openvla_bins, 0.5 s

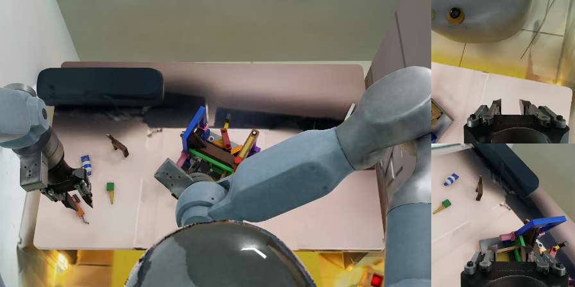R -64 53 1171, -15 -19 97, 66 -75 -4, 41. L -273 130 1134, 19 57 80, -97 22 7, 31. Camera 1215, 0 -43 -90

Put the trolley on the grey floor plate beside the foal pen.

122 126 127 165 110 65 98 106 129 174 148 72 83 75
